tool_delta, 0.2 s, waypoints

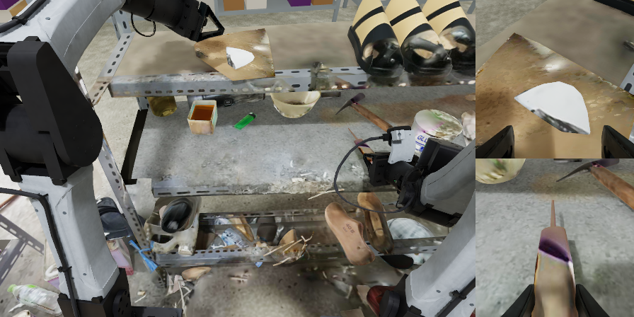R 327 515 470, -15 41 90, 99 4 15, 28. L -66 230 597, 67 51 54, 63 1 -78, 60. Camera 558, -2 74 68, 100 3 0

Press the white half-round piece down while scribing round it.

R481503515502502498472 L497499498501499501501
